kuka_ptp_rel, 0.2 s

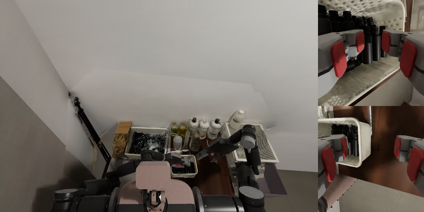R joints -45 68 -103 118 74 -130 -121, 355 -334 154, 4 37 -93, 0 -93 -37, 95. L joints -115 -122 162 -77 -15 71 -80, 344 -205 76, 13 -66 -74, -10 -75 65, 37. Camera -126 -27 1223, 69 2 -73, 0 -100 -2

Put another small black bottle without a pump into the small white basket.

R: GRIP(94.7)
L: PTP_REL {A1 -1.10, A2 -0.21, A3 -0.61, A4 -2.04, A5 -0.88, A6 2.44, A7 -0.38}
L: GRIP(40.5)
